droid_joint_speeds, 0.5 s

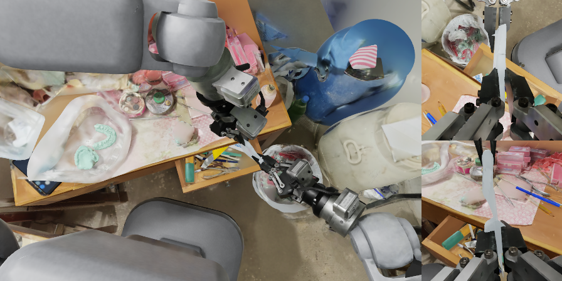R joints -139 22 86 131 54 -7 -37, 314 -163 123, 40 79 -47, 89 -45 0, 8. L joints 117 74 -94 -100 -75 23 49, 331 -124 179, -21 -42 -88, -89 45 0, 9. Camera 192 -81 769, 20 5 -98, 24 -97 0

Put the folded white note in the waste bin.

[0.00, 0.00, 0.00, 0.00, 0.00, 0.00, 0.00, 1.00, 0.00, 0.01, 0.00, 0.01, 0.00, 0.01, 0.01, 0.68]
